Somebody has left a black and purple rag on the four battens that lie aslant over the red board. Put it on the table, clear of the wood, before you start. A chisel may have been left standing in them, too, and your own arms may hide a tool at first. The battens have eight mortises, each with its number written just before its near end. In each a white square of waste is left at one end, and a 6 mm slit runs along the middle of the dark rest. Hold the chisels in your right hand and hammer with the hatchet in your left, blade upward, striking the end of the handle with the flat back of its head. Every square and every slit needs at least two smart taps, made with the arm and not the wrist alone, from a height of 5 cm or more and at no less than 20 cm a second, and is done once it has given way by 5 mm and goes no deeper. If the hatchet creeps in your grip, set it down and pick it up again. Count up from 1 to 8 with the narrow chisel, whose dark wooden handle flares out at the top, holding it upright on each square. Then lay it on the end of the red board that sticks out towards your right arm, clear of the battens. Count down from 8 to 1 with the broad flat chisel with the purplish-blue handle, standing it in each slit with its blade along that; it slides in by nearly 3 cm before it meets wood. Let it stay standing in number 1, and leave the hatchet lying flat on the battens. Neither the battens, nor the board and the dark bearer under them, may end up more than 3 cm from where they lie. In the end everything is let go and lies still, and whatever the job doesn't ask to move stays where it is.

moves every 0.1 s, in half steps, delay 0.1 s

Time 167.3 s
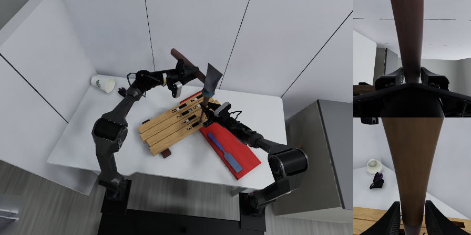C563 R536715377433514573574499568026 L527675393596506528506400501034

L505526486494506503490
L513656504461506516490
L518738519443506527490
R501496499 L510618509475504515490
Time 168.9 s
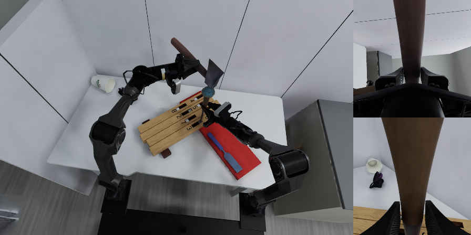C563 R537715377433515573574498568026 L526665390596501527503400491034

hold
hold
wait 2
R503482494506500503490 L499468499507500498490
R504466487510500504490 L497438494515500495490
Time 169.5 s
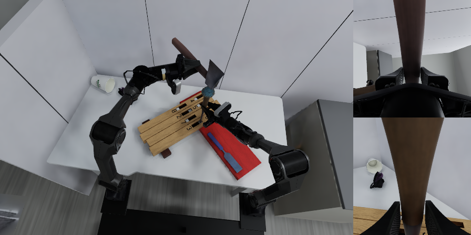C563 R536714377433515573574499568026 L527665390597501526504401490034

R505450480513500504490 L497440492514500494490
R506444476514500505490 L497454492510500492490
R500462508510504504490 L488474519503488494490
R496482543504508501490 L479482546497478494490
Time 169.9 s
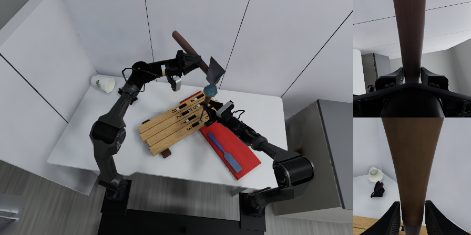C563 R537706374433508574574496568026 L527658389597497525502402483034

R492494595500516500490 L467486586494462492490
R490504632496522499490 L457492621490450491490
R491520649490526499490 L451506642485442489490
R493532653490528499490 L447516650484442488490
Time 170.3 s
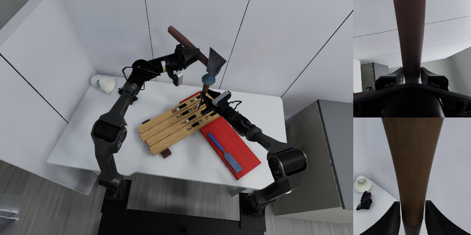C563 R535703390439506579579495562026 L525656399592495538501401483034

R494540625490522499490 L453518622487452491490
R497542598490518499490 L462512592488462492490
R500530554493510499490 L473498551494476495490
R500516524497504497490 L484484518498488496490
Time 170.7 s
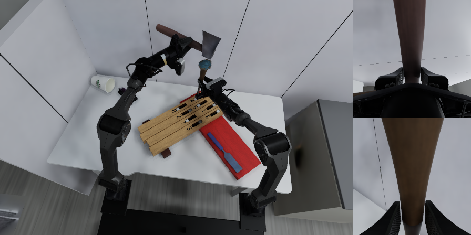C563 R533708410448510585585499552026 L519662419579496561501400492034

R500508508 L492474500503496497490
R499504504 L494472495506498497490
R500504503 L494474495
R500506503 L493480496
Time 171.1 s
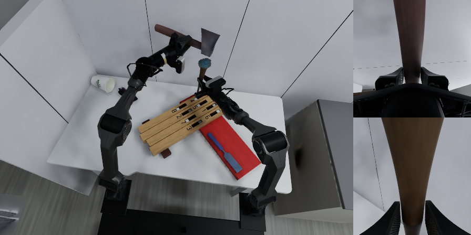C563 R533709411449511586586499551026 L518662421578496563500400493034

R500506503 L493482496
R500504503 L494482495
L496484496
L496490499
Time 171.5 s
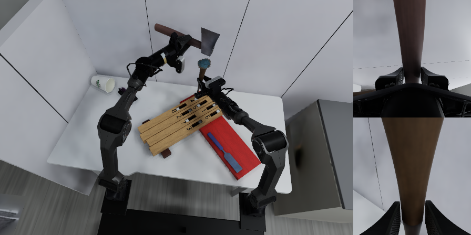C563 R533710412449511585586498551026 L518661420578495563500400492034

L497496500
L499504501
L499506504
L500506503
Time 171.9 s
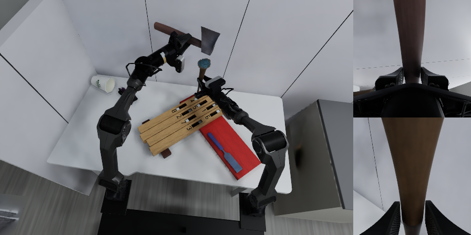C563 R533710412449511585586498551026 L518659420578494563499400490034

L500506503
L500506503
L499504501
L499504501
L499504501
L499504501
R502508504 L500504503
R502516507497502500490 L500504503
R503520508 L500504503497498500490
R502520507496502499490 L500504503
R502516507
R502512507 L501502501497500497490
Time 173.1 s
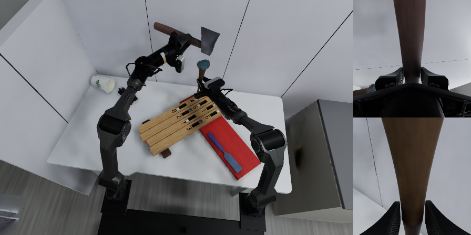C563 R533713413450513585586498551026 L518659420577494563500400491034

R502508504 L503552506486500501490
R501504501 L505604510473500505490
L508660515462500512490
L509692517458500516490
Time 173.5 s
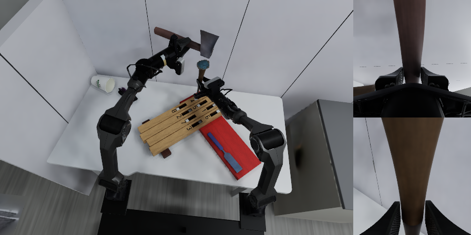C563 R533714413450514586586499550026 L518668420577500564501400499034

R501504501 L506582505482502508490
R501506501 L501462493508502497490
R500502500 L501382484535502497490
L498330479545502492490
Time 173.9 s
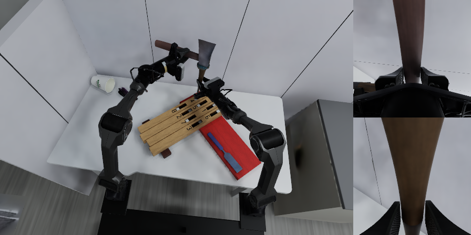C563 R533715413450514586586499550026 L517680422576509565503401510034

L501412482521502495490
L504516487496504502490
L510630501471504511490
L513712515454504518490
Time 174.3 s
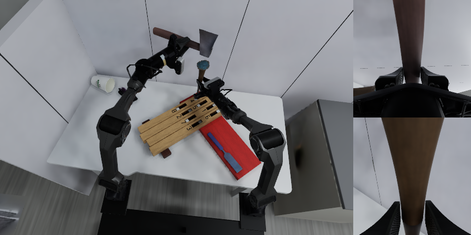C563 R533715413450514586586498550026 L517667421576500565501400499034

R500504500 L510608507478504509490
L505470491507504498490
L502376480538504500490
L500322476548504492490
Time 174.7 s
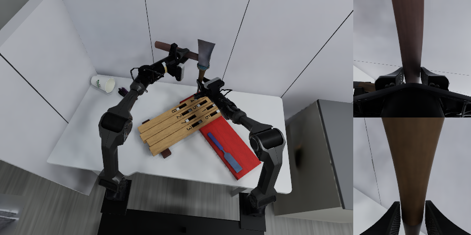C563 R533715413450514586586499550026 L517681423575510565503401512034

L502404480524504495490
L504512487497504503490
L508630500471504511490
L513714515454504518490
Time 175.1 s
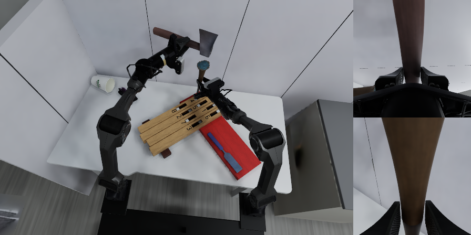C563 R533715413450514586586499550026 L517667421576500565501400499034

R501496499 L510608507478504509490
R500492497 L505470491507504498490
R500490497 L502400483531504501490
R500490497 L502374480535504497490
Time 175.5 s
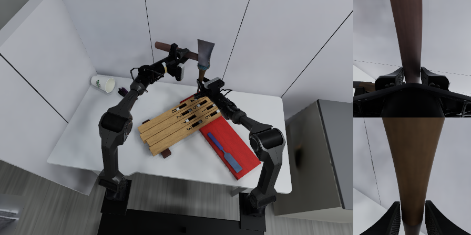C563 R534715413451514586587499550026 L517682423575510565503401512034

R500490497 L502394480527504495490
R500490497 L502430480517504496490
R500490497 L504468484510504498490
R500492497 L505490491504504501490
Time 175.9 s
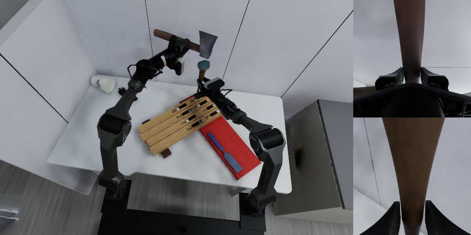C563 R534715413451513586587499550026 L517668422576500565501400500034

L507496493
L507496493
L507496493
L505496494
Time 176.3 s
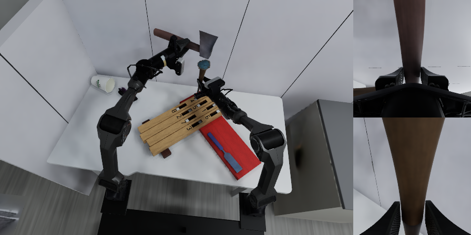C563 R534714413451514586587498550026 L517667421576500565501400499034

L504496496
L503496497
L501496499
L500496500
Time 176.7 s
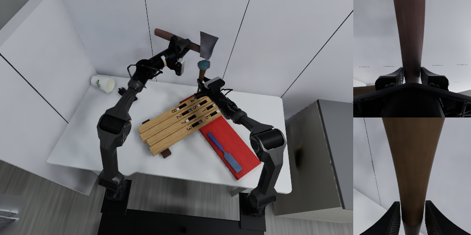C563 R534714413451514586587499550026 L517667421577500564502400498034

hold
hold
hold
R501484496503500500490 L500472497507500498490
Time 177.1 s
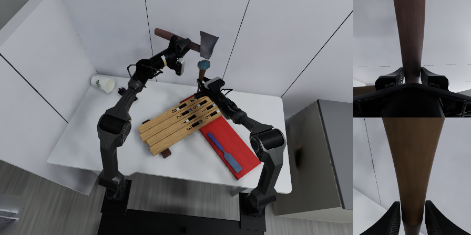C563 R534714413451514586587499550026 L518667421577500564501400498034

R501468490506498503490 L497444494514500494490
R502452486509498502490 L497444494514500494490
R504442484510500504490 L497458494510500495490
R507458477509498502490 L502476486506502497490
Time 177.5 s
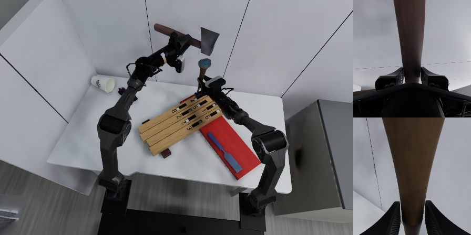C563 R534709412450511586586498551026 L518660420577495564499400493034

R511478470 L507484477504504498490
R515506460501494499490 L515494463503508500490
R518522457497492497490 L522502452501512501490
R515528463497494497490 L523510454499512501490
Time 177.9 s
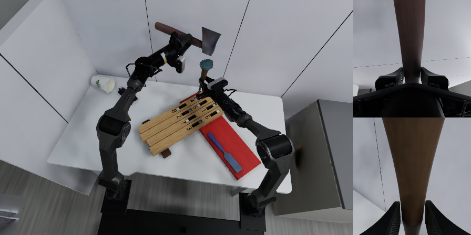C563 R535706406448509585585497553026 L519658417579493562499400490034

R517528472497496497490 L519514461497510503490
R514516488 L510512477499506501490
R511504497 L502508491
R509496502 L497504500
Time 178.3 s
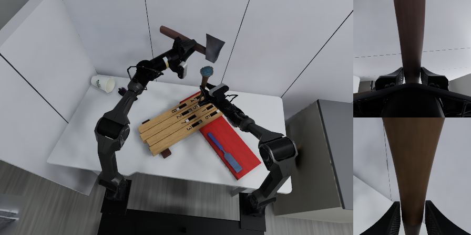C563 R536710401445513583583497556026 L522659411582494557499400491034

R507496504 L496504502
R509496505 L496504502
R509498505 L496502502
R507498504 L496502502
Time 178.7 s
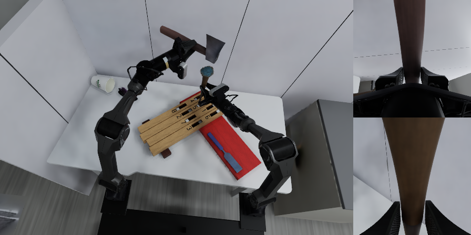C563 R536709401445512583583496556026 L523659411582494556499400491034

R503500503 L496502502
hold
hold
hold
